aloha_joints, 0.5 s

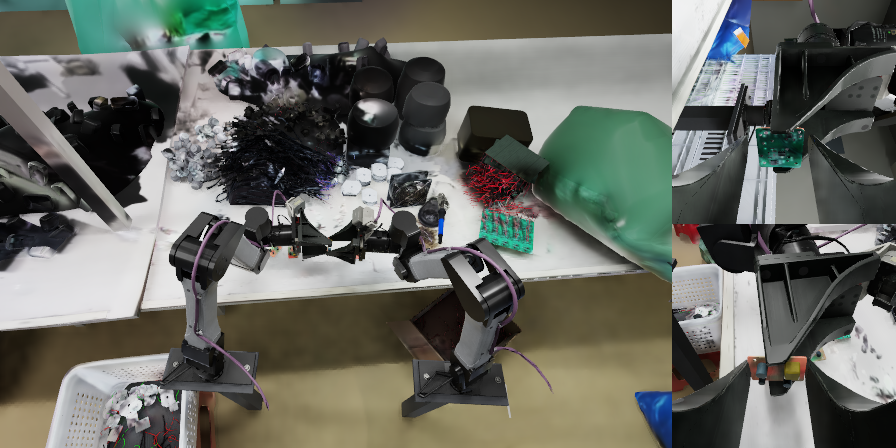R joints 31 106 43 60 -57 -2, 289 29 151, 3 100 -3, 100 -3 0, 40. L joints -17 116 39 76 66 -89, 295 40 141, 12 -99 -1, 1 -1 100, 45. Camera -173 14 1003, 53 0 -85, 4 -100 2
[-0.301, 2.026, 0.687, 1.320, 1.148, -1.559, 0.51, 0.541, 1.848, 0.749, 1.052, -0.997, -0.037, 0.46]

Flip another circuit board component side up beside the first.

[-0.210, 1.880, 0.676, 0.965, 1.226, -1.270, 0.51, 0.520, 1.753, 0.810, 0.635, -1.003, -0.264, 0.20]
